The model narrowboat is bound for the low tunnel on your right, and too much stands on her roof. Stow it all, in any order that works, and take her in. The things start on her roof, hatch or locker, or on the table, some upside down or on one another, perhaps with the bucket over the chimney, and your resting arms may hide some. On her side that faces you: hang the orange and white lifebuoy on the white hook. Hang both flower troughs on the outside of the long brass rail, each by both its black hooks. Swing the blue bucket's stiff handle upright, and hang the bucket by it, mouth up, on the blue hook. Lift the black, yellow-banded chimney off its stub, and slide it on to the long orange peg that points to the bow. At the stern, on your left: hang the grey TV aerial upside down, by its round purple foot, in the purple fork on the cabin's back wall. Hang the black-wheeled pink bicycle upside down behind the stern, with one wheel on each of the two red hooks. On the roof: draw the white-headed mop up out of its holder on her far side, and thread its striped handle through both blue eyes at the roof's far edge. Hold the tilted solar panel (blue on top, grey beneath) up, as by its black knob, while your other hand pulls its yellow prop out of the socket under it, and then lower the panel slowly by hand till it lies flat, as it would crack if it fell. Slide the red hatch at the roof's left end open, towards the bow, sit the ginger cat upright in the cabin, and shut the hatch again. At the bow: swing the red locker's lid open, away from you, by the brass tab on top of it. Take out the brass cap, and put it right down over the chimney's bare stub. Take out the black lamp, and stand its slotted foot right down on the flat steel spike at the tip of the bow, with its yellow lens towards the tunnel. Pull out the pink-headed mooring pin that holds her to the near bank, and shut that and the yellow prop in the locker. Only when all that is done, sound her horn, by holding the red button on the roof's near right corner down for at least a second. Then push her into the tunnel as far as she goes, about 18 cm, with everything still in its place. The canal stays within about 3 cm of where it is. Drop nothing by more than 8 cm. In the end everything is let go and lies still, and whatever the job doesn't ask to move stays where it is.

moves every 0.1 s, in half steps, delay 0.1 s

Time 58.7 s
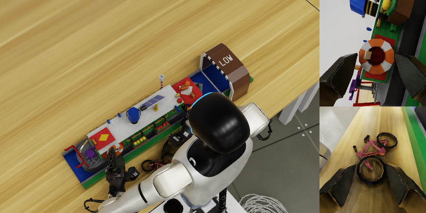C563 R506888400444552436428506569048e569839418 L464868402494503600533595499064e468825340

R500500500500500500491
R500500500500500500491
R500500500500500500491
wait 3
L503500474
L505498448
L505490450496500494500
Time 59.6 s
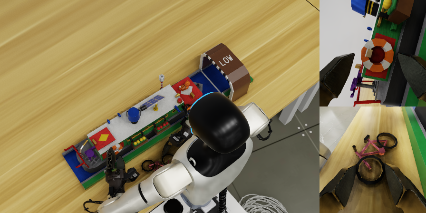C563 R506888400444552436428506569046e570838418 L464868398493503600532595500069e468823339

L508480466495502486500
R502474500 L505472488493504480500
R502448500 L506470498491504476500
R504430498504496506490 L502466504489504473460
R506430498507494512490 L502466506488504469460
